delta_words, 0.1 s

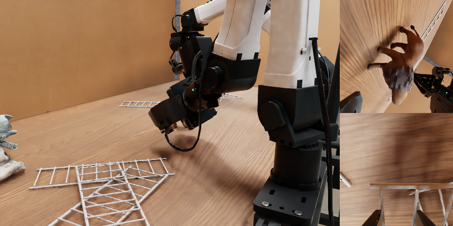R 100 192 1144, 7 99 -7, 60 1 80, 27. L 34 178 741, -20 44 87, -51 -81 29, 57. Camera 243, 0 24 97, 100 0 0

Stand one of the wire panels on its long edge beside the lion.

R left 21 up 27 near 24 tipaway 4 cw 1 tipleft 6 close 13 L left 7 up 11 near 21 tipnear 2 cw 2 tipleft 1 open 1
